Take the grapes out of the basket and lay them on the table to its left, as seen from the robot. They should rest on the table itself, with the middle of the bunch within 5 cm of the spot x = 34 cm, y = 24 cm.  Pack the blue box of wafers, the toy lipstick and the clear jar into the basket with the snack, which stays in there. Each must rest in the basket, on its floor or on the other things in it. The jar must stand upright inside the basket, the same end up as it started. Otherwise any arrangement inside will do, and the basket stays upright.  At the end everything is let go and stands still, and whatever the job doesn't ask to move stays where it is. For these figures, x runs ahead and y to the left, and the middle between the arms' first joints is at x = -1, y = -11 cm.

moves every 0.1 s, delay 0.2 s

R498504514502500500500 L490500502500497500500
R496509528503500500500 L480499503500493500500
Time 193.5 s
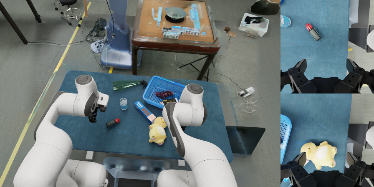C557 R561729352501600496494496400085e553641238 L438729363498600497488497401085e428641247

R492518551504502500500 L465499505500488500500
R488527569502504501500 L453499505500484500500
R484535584501508501500 L441499504500481501500
R481541593499511502500 L435499503499479501500
R480544597498513502500 L430500499499477501500
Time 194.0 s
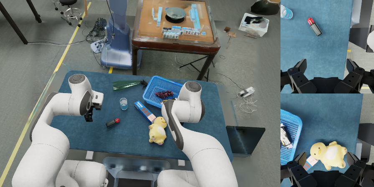C557 R561732367502600504492504400085e554638250 L428728364500600498501498400085e429641247

R479546599498515503500 L427500496499475501500
R480547599498515502500 L425500490499474501500
R481547599498516502500 L424500486499474501500
R482548598498515502500 L424500480499474501500
R483550597498513501500 L426500476498474501500
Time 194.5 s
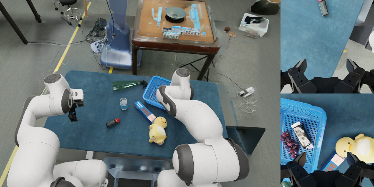C557 R556746399501600504475504403085e555636286 L402727362500600498531498405085e432640249

R484554596499510500500 L430500472498475501500
R485557595499508499500 L434500469498476501500
R487561586500505499500 L441501468498478501500
R489563577500503499500 L446501467498480500500
R494558553498502498500 L455501469498482500500
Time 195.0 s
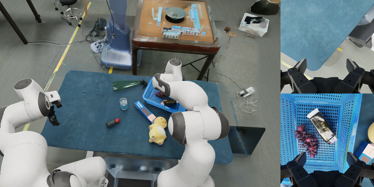C557 R551762429498600503464502407085e556649317 L376726352501600498559498419085e435639251

R498551533497502498500 L462501472498485500500
R500533519497501497500 L475501481498490501500
R502518512498501497500 L485501489498494501500
R502507509499501497500 L493502494497496501500
R502502506 L495502496497498501500
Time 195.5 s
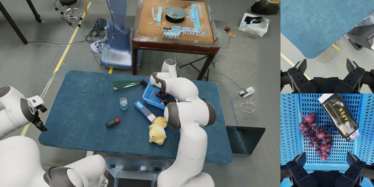C557 R549778441498600500463499407085e556662333 L364725344502600499571498430085e436639252

R503502503499501497500 L495502496497498500500
R503504501499501497500 L496502497
R502505501 L496502497
R501505501 L497501497
R501504501 L498500497
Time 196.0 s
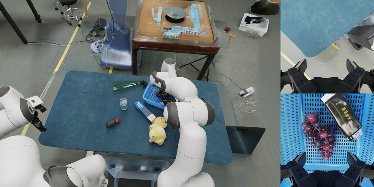C557 R550778442499600500462500408085e556664334 L363726344501600498572498431085e435639253

R501502501 L500499498
hold
hold
hold
hold
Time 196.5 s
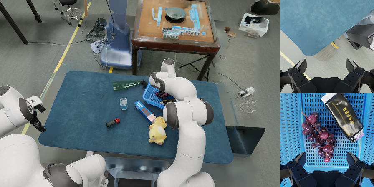C557 R550779442500600500462500408085e555665335 L362726343502600496573496432085e435638254

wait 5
R498508503501491500493
R496516508502484500493
R494526509502476501500
R493533511503472501500
R494537511503479502500
R496538511503487502500
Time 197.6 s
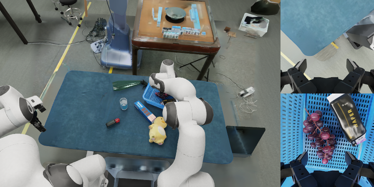C557 R549784442502600499479500402078e555667337 L362726344502600496573496431085e435638254

R498535510503493502500
R498533510503496502500
R498522508503497502500
R499513507502497502500
R499505507502498502500
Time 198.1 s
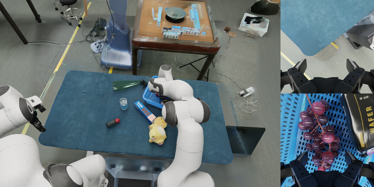C557 R549796442502600499488499401078e555672340 L362726343501600496573496431085e435638254

R499501507502498502500
R499501506502498502460
R499502505502498502460
R499502504501498502460
R499502504501498502460
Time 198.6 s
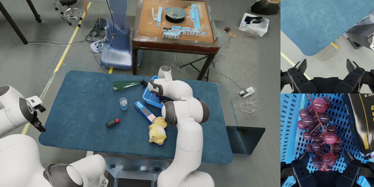C557 R549797443502600499489499401064e556674341 L362726343502600496573496431085e435638254

R499502503501498502460
R499504502501499502460
R499494498499499501460
R499484494498500501460
R499470493497499500490
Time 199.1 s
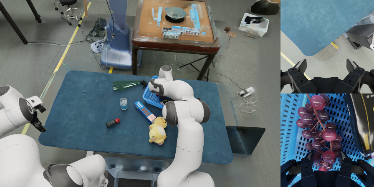C557 R549796443501600499490499400049e556673341 L362726343502600496573496431085e435639254

R498457492497499500490
R498452494499499500490
R497453497501499500490
R498466494
R499479490
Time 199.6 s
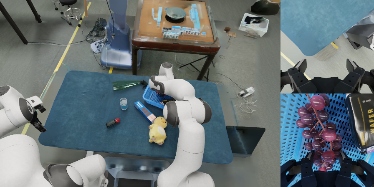C557 R548787445500600501492501400049e557671339 L362726343502600496573496431085e435639254

R500489487
R500493486497501500490
R500493486497501500490
R499492488
R499492491
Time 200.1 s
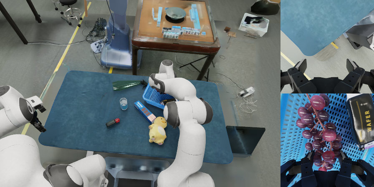C557 R548784445501600501492501400049e557668337 L362726343502600496573496431085e435639254

R499494494
R499497496
R499500499
R499502500
R499502502
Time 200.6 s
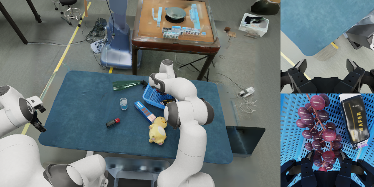C557 R548781442500600500492500400049e557666336 L362726343502600496573496431085e435639254

R500502502
R500501503
R500501503
R500501503
R500501503
R500501503
R500501503
R499490499499500500490
R498478494497500500490
R486460485497499500490
R475443477497497499490
R457441466498492499490
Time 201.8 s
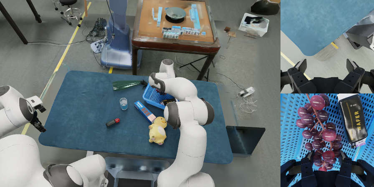C557 R547779442500600498492498400049e556664334 L362726343502600496573496431085e435639254

R443446455499488500490
R434462445500483500490
R432475440500479500490
R432487439500474500490
R434493442502470500490
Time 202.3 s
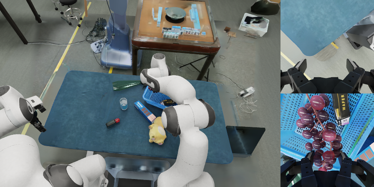C557 R525760431500600498506498400049e550654324 L362726343502600496573496431085e435639254

R436497445503467500490
R437499447504464500490
R438499447504462499490
R438499447504460499490
R438498448504459498490
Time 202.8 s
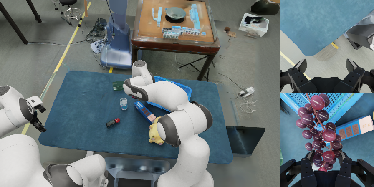C557 R495759412498600497544498410049e544648316 L362726343502600497573496431085e435639254

R437498450504459498490
R437498451504460499490
R437499452504460499490
R437499453504462499490
R436500455504464499490
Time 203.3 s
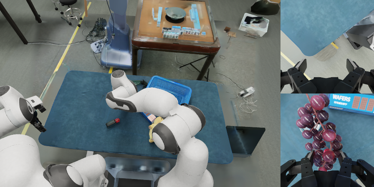C557 R466759392499600497581499441049e537647311 L362726343502600497573496431085e435639254

R433504456503467500490
R430507459503469500490
R426513463503473501490
R423519465503477502490
R424531467502483502490
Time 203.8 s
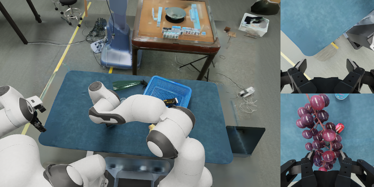C557 R440758372500600499597500476049e529649310 L362726343502600497573496431085e435639254

R426541469502488502490
R437559478502493502490
R447573486502496502490
R465578498502498502490
R478578506
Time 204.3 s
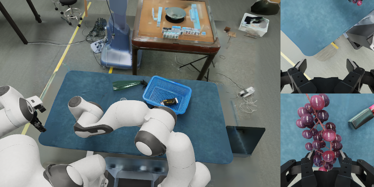C557 R416773357499600500600501491049e517659315 L362726343502600497573496431085e435639254

R487562510
R491546511502500501490
R492524509
R492509507502499501490
R492500506503499501490
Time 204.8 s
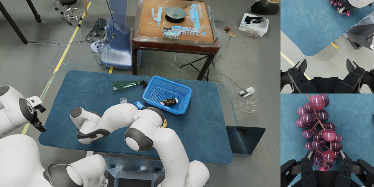C557 R414796357500600498600500491049e509671321 L362726343502600497573496431085e435639254

R493500504503498500490
R495501504
R495501504
R496501505
R497501505
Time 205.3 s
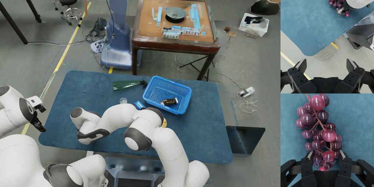C557 R413796357499600498600500491049e508672321 L362726343502600497573496431085e435639254

R498502504501499499533
R499502502500500499533
R499502500500500499533
R500501500500500499524
R500501499500500499515
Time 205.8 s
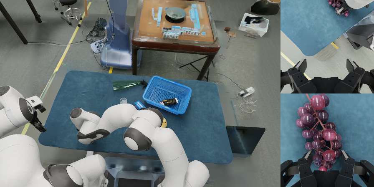C557 R413796358500600500600500492067e507673321 L362726343502600497573496431085e435639254

R500500499500500499506
R500500499
hold
hold
hold
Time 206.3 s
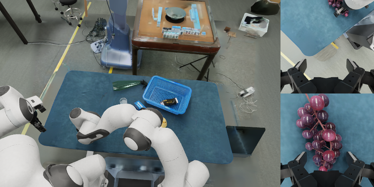C557 R413796358501600500600499492082e507673321 L362726343502600497573496431085e435639254

hold
R504488498499501499500
R508477497498501498500
R517456501498511498500
R527437505498521498500
R545438515499535500482
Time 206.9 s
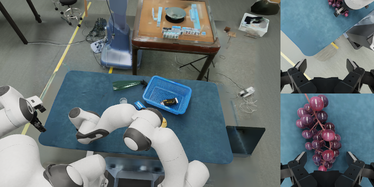C557 R413794358503600500599497489082e509670320 L362726343502600497573496431085e435639254

R561447521500545501482
R572473527501551503486
R577495532502554504500
R574512529502547505500
R571520524501540505500
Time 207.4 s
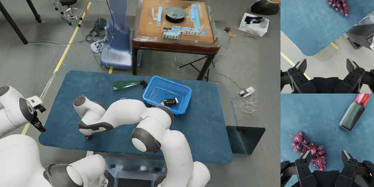C557 R429778370502600501580498439064e518660317 L362726343502600497573496431085e435639254

R561517513499527503500
R551511504498517502500
R532502497499510502500
R518496494500506503500
R509493492500504503500
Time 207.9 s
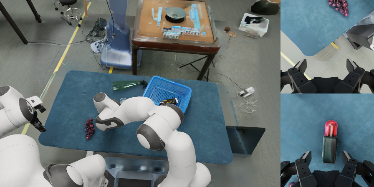C557 R450787378503600499555498417064e524656318 L362726343502600497573496431085e435639254

R506492493500503504500
R506493493500502504500
R506494493500502503500
R508495494
R508498495
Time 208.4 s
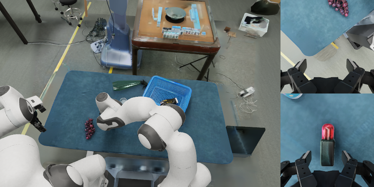C557 R450785377501600499553499415064e525655317 L362726343502600497573496431085e435639254

R506500497
R503502499
R501502500
R499502501
R498501501
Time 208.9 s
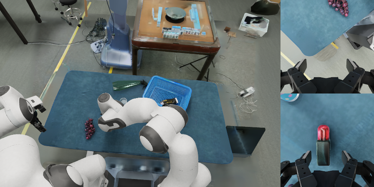C557 R453784376501600500552499414064e526653315 L362726343502600497573496431085e435639254

R498501501
R498501501
R498501501
R498501501
R498501501
R498501501
R498501501
R494508504501500501500
R490516507502501502500
R489527508502501502500
